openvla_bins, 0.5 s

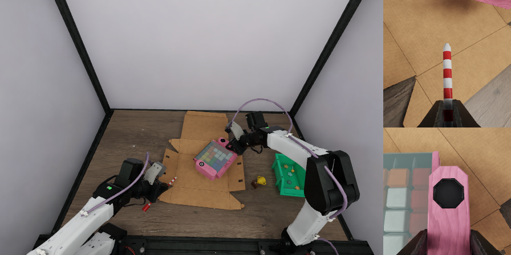R 178 81 866, -49 25 84, 65 -54 54, 30. L -105 234 737, 63 19 75, 72 22 -66, 6. Camera 804, 1 -68 -73

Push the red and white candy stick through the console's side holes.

128 128 128 128 128 128 0 147 113 144 128 129 128 0
